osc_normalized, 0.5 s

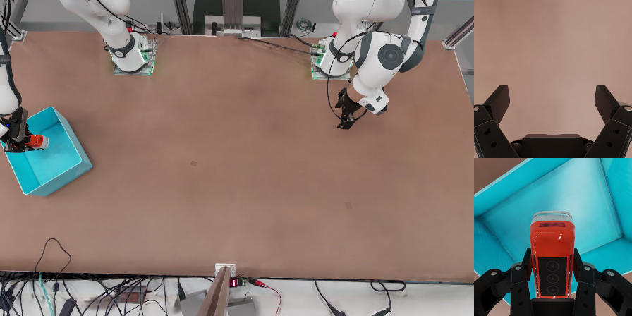R 514 -784 149, 0 0 -100, 99 16 0, 51. L 388 438 171, -1 0 -100, 100 -1 -1, 87. Camera 860 28 1031, -32 0 -95, -2 100 1

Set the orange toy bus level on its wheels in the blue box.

[0.002, 0.000, -0.310, 0.000, 0.000, 0.000, 0.76, 0.000, 0.000, 0.000, 0.000, 0.000, 0.000, -0.99]
